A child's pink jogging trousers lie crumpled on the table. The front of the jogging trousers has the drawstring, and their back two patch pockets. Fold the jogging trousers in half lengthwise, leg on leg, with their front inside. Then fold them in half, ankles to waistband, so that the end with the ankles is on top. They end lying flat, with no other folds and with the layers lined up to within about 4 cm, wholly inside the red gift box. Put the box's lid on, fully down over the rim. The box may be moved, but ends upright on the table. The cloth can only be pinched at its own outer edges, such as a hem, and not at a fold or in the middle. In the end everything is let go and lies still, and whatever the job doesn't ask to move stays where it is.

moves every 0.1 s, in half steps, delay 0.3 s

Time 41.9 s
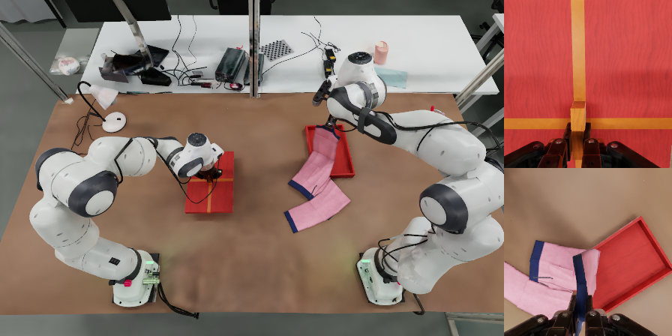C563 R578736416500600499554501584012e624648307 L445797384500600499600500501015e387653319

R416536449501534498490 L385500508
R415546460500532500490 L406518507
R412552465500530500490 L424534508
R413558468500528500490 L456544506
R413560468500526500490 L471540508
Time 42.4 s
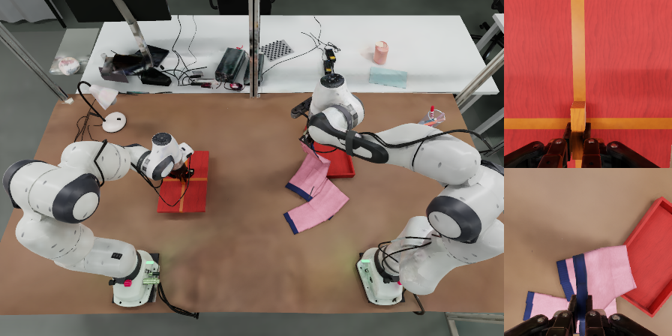C563 R556743400500600499579501561012e623648304 L413799385500600499600500501015e379649313

R418566475500524500490 L492528507
R423572478500522500490 L499522506
R426580482499518502490 L501510507
R430584483499514502490 L501502507
R433584485500514500490 L502496505
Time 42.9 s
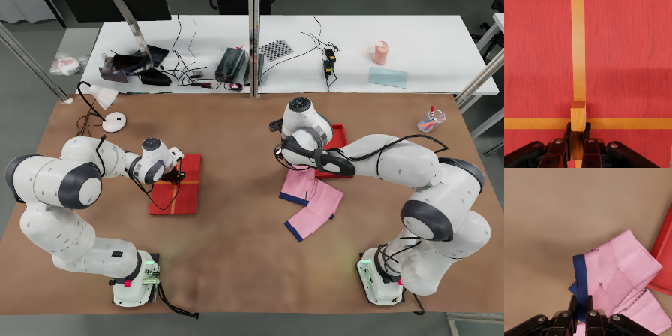C563 R536758392500600499591500541012e610651306 L403808385501600499600499501015e376651319

R431584484500514500490 L502496505
R436584485499510502490 L500496504
R443584488499508502490 L500496504
R450582492
R453578491
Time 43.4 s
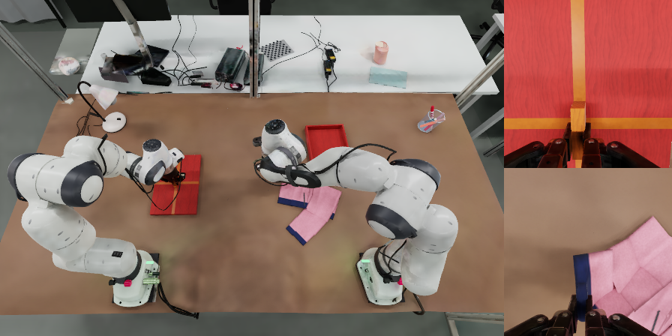C563 R517783386500600500596500526012e591662311 L403809386501600499600499501015e377652321

R463572494
R471566496
R480550499
R487540500
R493516501
